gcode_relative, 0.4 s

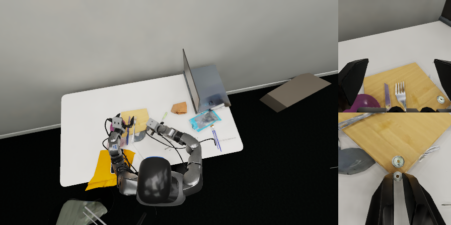R 326 78 39, 33 60 -73, 87 -49 0, 11. L 362 215 167, 92 -23 -32, -23 -97 3, 82. Camera 67 -46 1056, 33 1 -94, -1 -100 -1

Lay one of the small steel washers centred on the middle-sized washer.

T1 G91 G1 X0.2 Y0.4 Z-0.6 A0.0 B0.0 C0.0 S6.6
